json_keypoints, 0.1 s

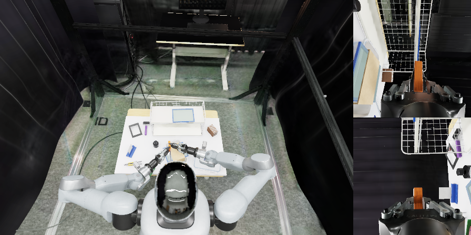R 470 42 193, 29 96 0, 0 0 -100, 18. L 438 48 193, 75 -67 -1, 1 0 100, 36. Camera -140 5 1406, 57 0 -82, 1 -100 1
{"right": {"points": [435.0, -72.8, 193.2, 470.5, 41.8, 212.6, 470.3, 41.9, 174.1]}, "left": {"points": [348.0, 127.8, 194.3, 437.9, 47.9, 221.1, 437.3, 48.0, 165.5]}}

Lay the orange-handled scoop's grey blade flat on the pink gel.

{"right": {"points": [435.0, -72.8, 193.2, 470.4, 41.9, 205.1, 470.3, 41.9, 181.5]}, "left": {"points": [349.3, 128.1, 193.9, 439.1, 48.3, 205.3, 438.9, 48.3, 181.1]}}
